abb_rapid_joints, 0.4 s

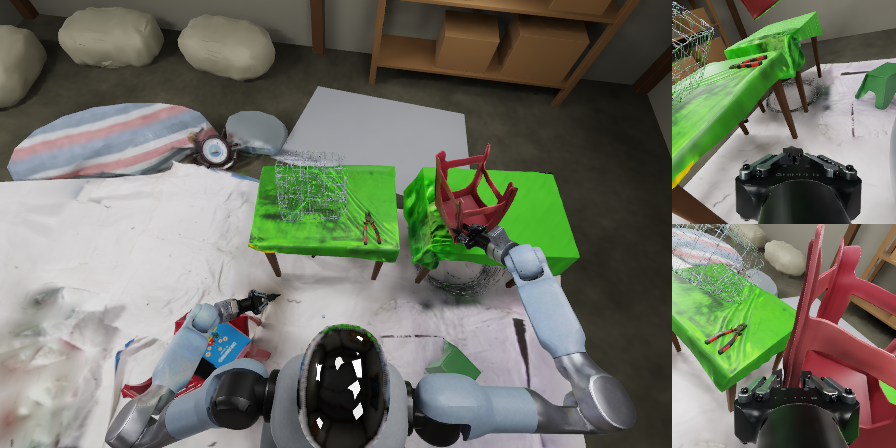R joints -13 6 -22 96 53 -24 -30, 572 -377 719, 66 38 -64, 64 -73 23, 25. L joints 90 -38 -33 -97 -12 -18 43, 349 247 475, 46 -72 -52, -89 -37 -28, 0. Camera -4 18 1773, 47 2 -88, 7 -100 1
T_ROB_R: MoveAbsJ [-12.6,6.2,-21.9,96.4,53.2,-24.0,-30.4], vmax, fine, tool0;
T_ROB_R: g_MoveTo 24.5;
T_ROB_L: MoveAbsJ [89.9,-38.1,-32.7,-97.0,-12.0,-17.5,43.2], vmax, fine, tool0;
T_ROB_L: g_MoveTo 0.0;

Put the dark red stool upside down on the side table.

T_ROB_R: MoveAbsJ [-14.6,12.2,-22.7,92.0,54.1,-21.4,-21.6], vmax, fine, tool0;
T_ROB_R: g_MoveTo 0.0;
